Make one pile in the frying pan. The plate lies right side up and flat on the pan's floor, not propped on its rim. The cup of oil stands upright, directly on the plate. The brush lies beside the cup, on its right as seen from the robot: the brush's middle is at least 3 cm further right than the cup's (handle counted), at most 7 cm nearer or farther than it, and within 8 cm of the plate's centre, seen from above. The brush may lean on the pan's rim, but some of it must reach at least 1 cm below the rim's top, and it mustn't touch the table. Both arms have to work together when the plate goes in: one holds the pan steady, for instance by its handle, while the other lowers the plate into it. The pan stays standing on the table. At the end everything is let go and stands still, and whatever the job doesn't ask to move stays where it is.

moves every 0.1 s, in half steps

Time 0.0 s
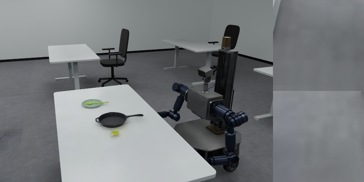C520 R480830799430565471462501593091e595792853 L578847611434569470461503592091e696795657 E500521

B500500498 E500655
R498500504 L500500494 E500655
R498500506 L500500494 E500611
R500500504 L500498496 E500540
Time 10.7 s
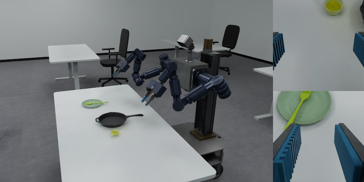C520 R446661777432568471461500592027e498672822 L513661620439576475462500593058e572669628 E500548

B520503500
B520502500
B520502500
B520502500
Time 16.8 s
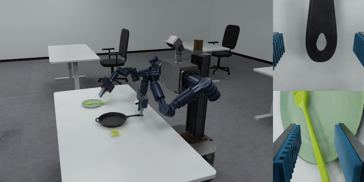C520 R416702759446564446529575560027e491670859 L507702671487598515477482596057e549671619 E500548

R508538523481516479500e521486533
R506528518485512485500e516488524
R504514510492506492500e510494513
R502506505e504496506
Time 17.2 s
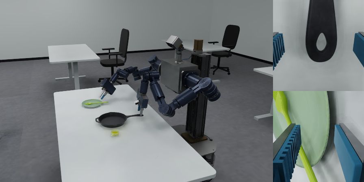C520 R417709763449564443543577548027e495668864 L507702671487598515477482596057e549671619 E500548

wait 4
R498500499 L500500500
R498502499 L499502502
R499502497 L499504502
R499502497 L499504502
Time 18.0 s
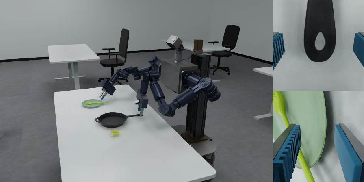C520 R417709763449565443543576548027e495668864 L507703672487598515477482596057e549671619 E500548

R499504497 L499504502
R499504497 L499504502
R498504499 L500504500
R498502499 L500504500
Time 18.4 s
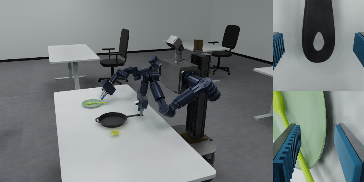C520 R417710763449564443543577548027e495669864 L507704672488598516477482596057e549671619 E500548

R499502497 L499504502
R499504497 L499504502
R498504499 L499504502
R498502499 L499504502
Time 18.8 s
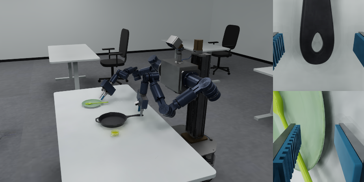C520 R417711763449564443543577548027e494669864 L507705673488598516477482596057e550672619 E500548

R499502497 L499504502
R497504497 L499504502
R498504499 L499504502
R498502499 L501504503
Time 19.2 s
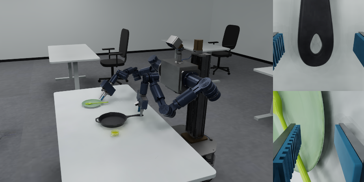C520 R416711762449564443543576548027e494669863 L507706673488598516477482596057e550672620 E500548

R499504497 L500504500
R499504497 L500504500
L499504502
R500502500
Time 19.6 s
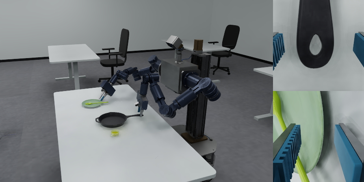C520 R416712762449564443543577548027e494669863 L507706674488598516477482596057e550673620 E500548

R500504500 L500504500
R500506500 L500504500e505512509
R500504500 L499504502e505512509
R500504500 L501504503
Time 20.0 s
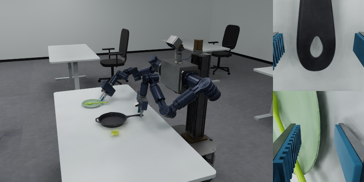C520 R416713762449564443543577548027e494670863 L507708674488598515477482596057e551674621 E500548

R500504500 L500504500
hold
hold
hold
R502498501
R502496501
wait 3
R496500498 L500502500
R494500498 L500506500
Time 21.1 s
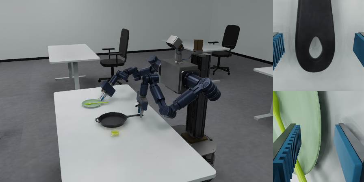C520 R416713762448564443543577548027e494670863 L507708674488598516477482596057e551675621 E500548

R494500498 L499506502
R495500496 L499504502
R497498497 L500504500
R496498498 L500504500
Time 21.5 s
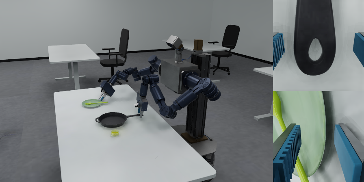C520 R415712761448564443543577547027e494670862 L507709674488598516477482596057e551675621 E500548

R494500498 L500504500
R497500497 L500504500
R496500498 L499504502e505510509
R496498498 L499504502e504510510
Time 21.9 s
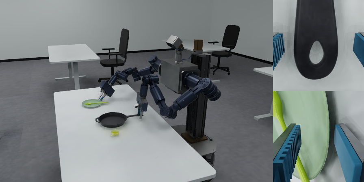C520 R414712760448564443543577547027e493670861 L507711674487598516477482596057e552676621 E500548

R497498497 L499504502
R495500496 L500504500
R494500498 L500504500
L500504500
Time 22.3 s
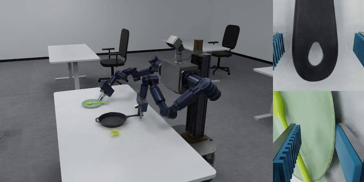C520 R413712760448564443543577547027e492670861 L507711674488598516477482596057e552677622 E500548

R498500499
hold
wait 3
R500500500500500500474 L500500500500500500460
R500500500500500500474 L500500500500500500460
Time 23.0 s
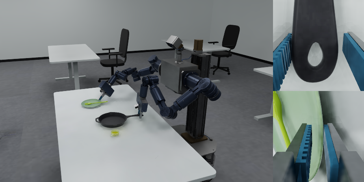C520 R413712760448564443543577547006e492670861 L507711674488598516477482596036e552677622 E500548

R500498500500500500491 L500500500500500500461
L500500500500500500468
L500500500500500500468
L500500500500500500468
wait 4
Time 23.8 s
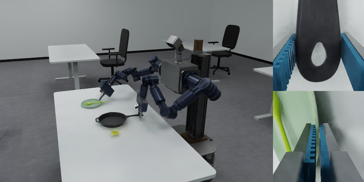C520 R413712760448564443543577547003e492670861 L507711674488598516477482596033e552677622 E500548

R500476500497500503498
R500452500493500506498
R504436491492500508498
R510432482492498508499
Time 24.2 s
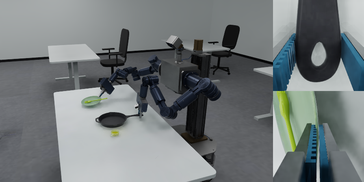C520 R414702758446559440539581544002e492669861 L507711674488598516477482596033e552677622 E500548

R519434465494492504499
R528436449497488503499
R533434438497488503499
R534436434497488501499e467506454
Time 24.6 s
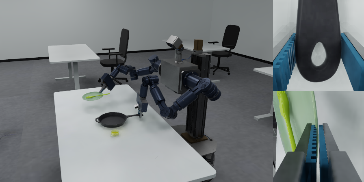C520 R420689748450556434534583545002e488666857 L507711674488598516477482596033e552677622 E500548

R532444440500488500499e470510448
R534446440498488499499
R526456454497490501499
R518470468499492502499
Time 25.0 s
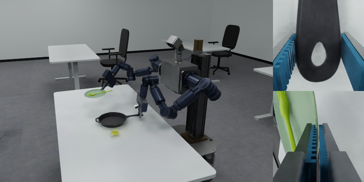C520 R426679737455556430530583547002e482667849 L507711674487598516477482596033e552677622 E500548

R509484484e493514475
R502494494e499518482
hold
hold
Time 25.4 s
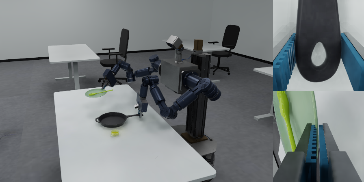C520 R427677735456556429529583547002e482668846 L507711674487598516477482596033e552677622 E500548

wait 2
R504506484501496498499e496500490
R521526439502486496499e485504459
R544546384505472493499e473506424
R569558345507460494499e467504391
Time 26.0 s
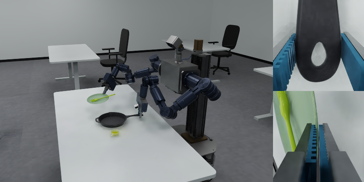C520 R433686719468560426525580554002e478669834 L506712674487598516477482596033e552677622 E500548

R591560328506454496499e474502376
R602558332508456497499e483496374
R604546348507460499499e491492377
R589534385504468502499e501492405
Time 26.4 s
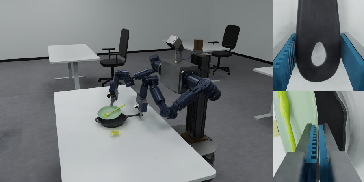C520 R454697686493564424506577564002e475669810 L506712674487598516477482596033e552677622 E500548

R557518431502480501499e502494442
R522504472500492500499e501496477
R505498493
hold
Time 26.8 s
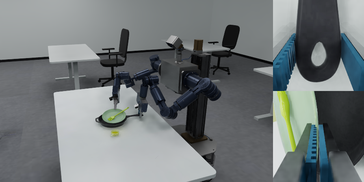C520 R459699680498564424502576564002e475668804 L507711674487598516478481596033e552677622 E500548

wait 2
R498506499
R497512501
R497512503
R497510501e519536486
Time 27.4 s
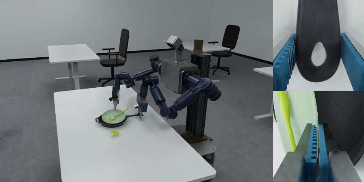C520 R458700680498564423502577564002e475670804 L507711674487598516478481596033e552677622 E500548

R497510501e522542483
R502514501
R499508502
R500506500
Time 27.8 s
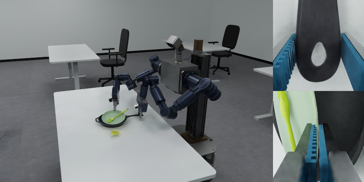C520 R458702680498564423502577564002e478675802 L507711674487598516478481596033e552677622 E500548

R498504499e514522487
R500504500e518526484
R504508500
R500506500
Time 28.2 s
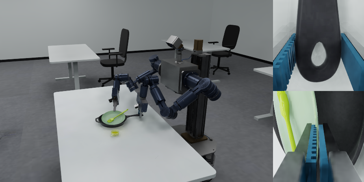C520 R457703680498564423502577564002e480679800 L507711674487598516478481596033e552677622 E500548

R500504500
R500504500e511514489
R500506500e514518488
R502506501
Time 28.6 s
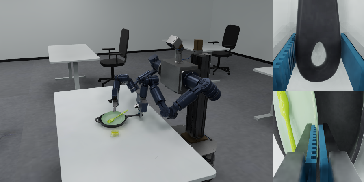C520 R457704680498563423502577563002e482681799 L507711674487598516478481596033e552677622 E500548

R500504500
R500504500
R500504500
R500504500e513514490
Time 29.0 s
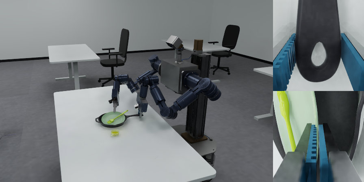C520 R457705680498564423502577564002e482682799 L507711674487598516478481596033e552677622 E500548

R500504500e514516488
R502506501
hold
hold
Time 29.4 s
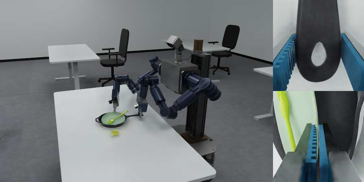C520 R457706680498563423502577563002e484684798 L507711674487598516478481596033e552677622 E500548

hold
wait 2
R501498498500500500526
R500496496500500500526
R500494496500500500513
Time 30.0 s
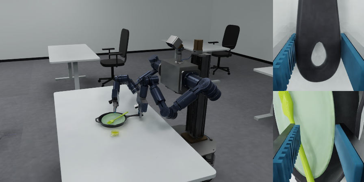C520 R457706680498563423502577563027e484684798 L507711674487598516478481596033e552677622 E500548

R500494496
R500490504
R501484513e505508498
R501482518e506508500
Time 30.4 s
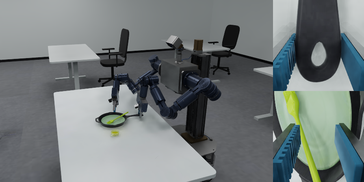C520 R457703681498563423502577563027e484684797 L507711674487598516478481596033e552677622 E500548

R504484517
R502476516
R500470515
R500450515
